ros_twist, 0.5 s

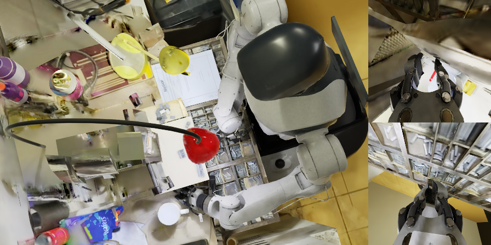R 152 59 -73, -11 26 -96, 15 -95 -28, 7. L 438 199 21, 63 -52 -58, 21 83 -52, 27. Camera 419 219 1805, -5 -15 -99, -95 32 0

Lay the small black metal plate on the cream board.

right_twist: {linear: {x: 0.000, y: 0.000, z: 0.000}, angular: {x: 0.00, y: 0.00, z: 0.00}}
right_gripper: {position: 0.006}
left_twist: {linear: {x: -0.060, y: 0.044, z: 0.001}, angular: {x: 0.00, y: 0.00, z: 0.00}}
left_gripper: {position: 0.026}
